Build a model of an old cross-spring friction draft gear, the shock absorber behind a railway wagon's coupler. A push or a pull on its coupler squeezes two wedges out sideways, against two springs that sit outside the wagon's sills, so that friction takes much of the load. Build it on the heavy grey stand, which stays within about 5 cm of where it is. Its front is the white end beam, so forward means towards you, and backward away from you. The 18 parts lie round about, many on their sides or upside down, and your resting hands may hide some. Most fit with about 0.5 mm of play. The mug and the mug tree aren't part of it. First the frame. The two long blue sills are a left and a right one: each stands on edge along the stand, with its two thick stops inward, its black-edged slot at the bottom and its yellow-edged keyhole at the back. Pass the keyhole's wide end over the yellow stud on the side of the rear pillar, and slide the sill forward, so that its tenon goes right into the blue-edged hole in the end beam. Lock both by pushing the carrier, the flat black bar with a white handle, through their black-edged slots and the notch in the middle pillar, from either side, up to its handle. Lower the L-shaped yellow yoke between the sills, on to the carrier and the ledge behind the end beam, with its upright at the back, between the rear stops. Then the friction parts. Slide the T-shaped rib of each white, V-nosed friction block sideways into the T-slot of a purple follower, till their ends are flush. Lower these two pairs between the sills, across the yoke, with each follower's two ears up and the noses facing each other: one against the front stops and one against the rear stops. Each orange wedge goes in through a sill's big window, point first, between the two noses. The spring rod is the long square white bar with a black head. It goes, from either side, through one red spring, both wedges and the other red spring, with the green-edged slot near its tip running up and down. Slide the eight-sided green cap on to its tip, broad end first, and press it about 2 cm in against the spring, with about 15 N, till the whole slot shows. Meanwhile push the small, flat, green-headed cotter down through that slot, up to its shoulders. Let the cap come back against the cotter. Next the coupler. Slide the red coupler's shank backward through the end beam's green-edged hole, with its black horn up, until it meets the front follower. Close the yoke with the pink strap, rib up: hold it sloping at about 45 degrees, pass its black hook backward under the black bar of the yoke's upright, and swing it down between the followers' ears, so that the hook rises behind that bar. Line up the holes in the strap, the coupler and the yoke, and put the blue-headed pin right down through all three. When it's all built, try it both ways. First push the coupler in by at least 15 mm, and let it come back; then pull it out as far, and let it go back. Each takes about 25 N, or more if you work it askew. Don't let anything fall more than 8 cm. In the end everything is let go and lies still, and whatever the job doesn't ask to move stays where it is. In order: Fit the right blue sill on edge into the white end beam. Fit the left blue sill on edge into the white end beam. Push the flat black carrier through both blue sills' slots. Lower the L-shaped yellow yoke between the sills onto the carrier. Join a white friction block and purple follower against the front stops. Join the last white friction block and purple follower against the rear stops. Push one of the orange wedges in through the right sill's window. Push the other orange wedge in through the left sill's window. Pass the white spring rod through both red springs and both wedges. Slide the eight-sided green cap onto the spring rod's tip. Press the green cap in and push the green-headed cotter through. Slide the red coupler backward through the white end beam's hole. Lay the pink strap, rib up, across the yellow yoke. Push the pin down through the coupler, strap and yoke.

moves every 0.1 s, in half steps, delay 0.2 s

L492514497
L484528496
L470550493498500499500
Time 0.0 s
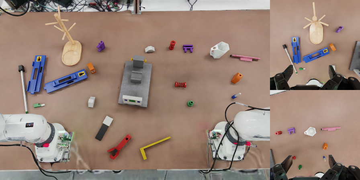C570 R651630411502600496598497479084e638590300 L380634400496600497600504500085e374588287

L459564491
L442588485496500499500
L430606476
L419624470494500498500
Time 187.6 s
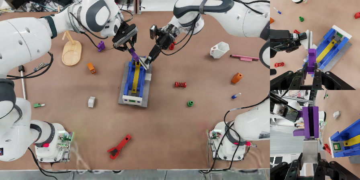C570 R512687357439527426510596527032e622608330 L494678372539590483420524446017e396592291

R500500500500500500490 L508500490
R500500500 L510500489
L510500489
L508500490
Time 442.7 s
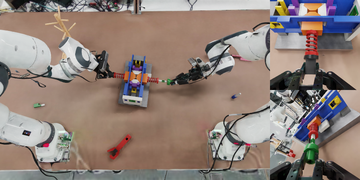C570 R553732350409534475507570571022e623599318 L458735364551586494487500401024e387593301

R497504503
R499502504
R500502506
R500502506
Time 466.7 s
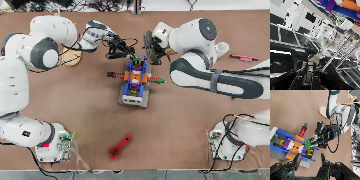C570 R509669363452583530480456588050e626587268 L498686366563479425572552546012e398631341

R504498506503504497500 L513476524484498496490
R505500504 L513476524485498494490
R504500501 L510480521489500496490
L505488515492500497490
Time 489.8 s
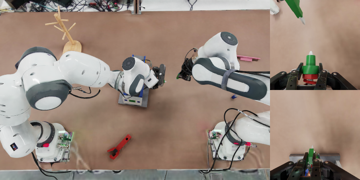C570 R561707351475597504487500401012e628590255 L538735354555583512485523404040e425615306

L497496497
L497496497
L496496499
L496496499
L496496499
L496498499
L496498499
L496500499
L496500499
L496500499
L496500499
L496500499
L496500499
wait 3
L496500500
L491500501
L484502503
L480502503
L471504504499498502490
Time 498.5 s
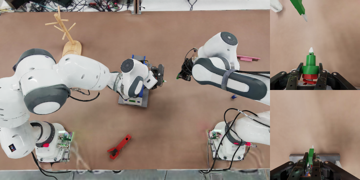C570 R561707351475597504488500401012e628590255 L536735354553583516489525404040e425613303

L528504493490500498490
L522504493487502500490
L515502495484504498490
L505504498481504499490
L496504499480506501490
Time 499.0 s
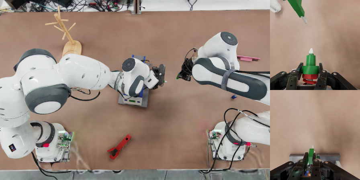C570 R561707351475597504488500401012e628590255 L538735354553584513488522403040e425614304

L489506502480506501490
L480506503480504503490
L476506506482504502490
L472506507484502503490
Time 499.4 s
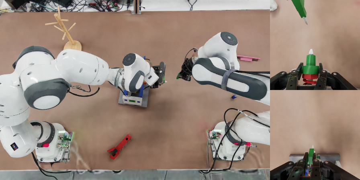C570 R561707351475597504488500401012e628590255 L538735353553585505487515402040e423614307

L472506507489502502490
L469506508490502503490
L469506508492502504490
L469506508492502504490
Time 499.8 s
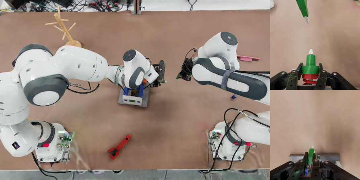C570 R561707351475597504488501401012e628590255 L537735353553585500486509401040e422614309

L469506508495502502490
L469506508495502502490
L471506509
L471506509
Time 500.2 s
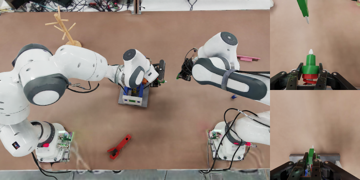C570 R561707351475597504487500401012e628590255 L537735353553585499486508401040e422614309

L471506509
L471506509
L471506509
L471506509
L467508509
L462508510495502502490
L459510513495502502490
L455510513496502505490
L450510514496502505490
L447512517496502505490
L443512517496502505490
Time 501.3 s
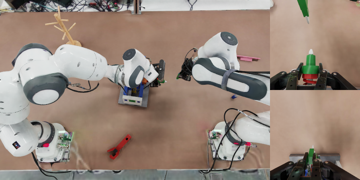C570 R561707351475597504487500401012e628590255 L537735353553585499486508401040e422615310

L438514518496502505490
L434514518496500505490
L431514519497500508490
L426516522497500508490
L422516522497500508490
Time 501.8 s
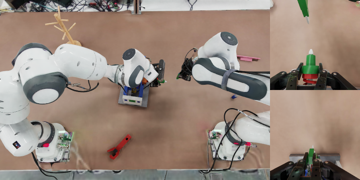C570 R561707351475597504487500401012e628590255 L537735353553585498486507401040e421615310

L417516523497500508490
L414518524497500508490
L410518525497500509490
L407520526497500509490
L403520526498500510490
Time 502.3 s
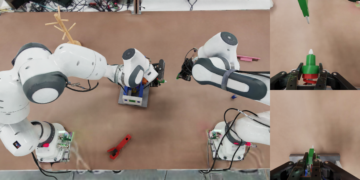C570 R561707351475597504487500401012e628590255 L537735353553585498485507401040e421615311

L400520527498500510490
L395522530498498510490
L393522531498498510490
L390522532498498510490
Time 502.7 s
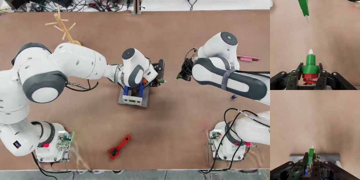C570 R561707351475597504487500401012e628590255 L537735353553585498485507401040e421615311

L386522533498498512490
L388522533500498513490
L388522531500498513490
L390522532500498513490
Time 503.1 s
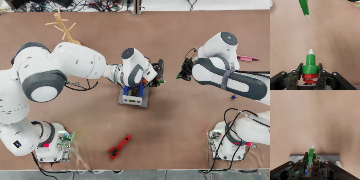C570 R561707351475597504487500401012e628590255 L536735353554584497485506401040e420614312

L390522532500498513490
L393522531500498513490
L393522531498498510490
L395522532498498510490
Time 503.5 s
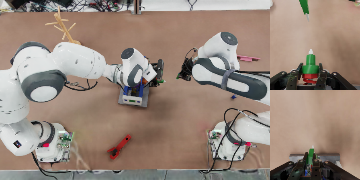C570 R561707351475597504487500401012e628590255 L536735353553585497485506401040e420614312

L395522532498498510490
L397522530500498511490
L397522530500498511490
L399522531500498511490
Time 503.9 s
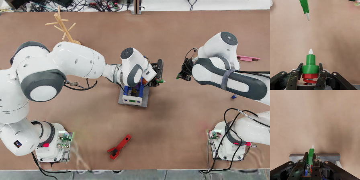C570 R561707351475597504487500401012e628590255 L535735353553584497484506401040e420614312

L399522531500498511490
L399522531500498511490
L399522531500498511490
L402522530500498511490
L402522530500498511490
L402522530500498511490
L404522531500498511490
L411520527500496511490
L420518526501494509490
L430516523504492508490
L442514519505490508490
L453512517508488507490
L463510514509488505490
L473508509509490505490
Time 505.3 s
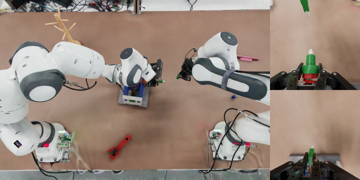C570 R561707351475597504487500401012e628590255 L534735354553585499485508401040e420614311

L483506506508492503490
L490504503508494503490
L500502500506494502490
L505502498506494502490
